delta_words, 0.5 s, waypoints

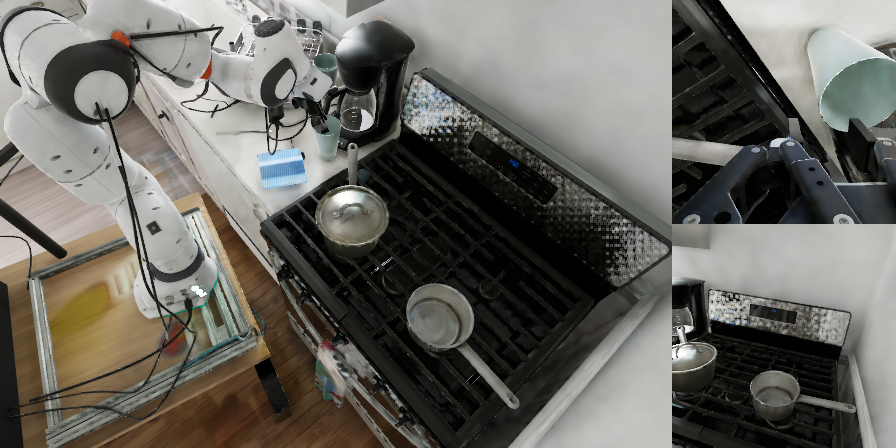R -36 783 850, 30 94 17, -15 -13 98, 40. Camera 976, 0 84 54, 100 0 0

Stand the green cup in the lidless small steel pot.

R left 2 down 3 away 15 cw 1 close 1
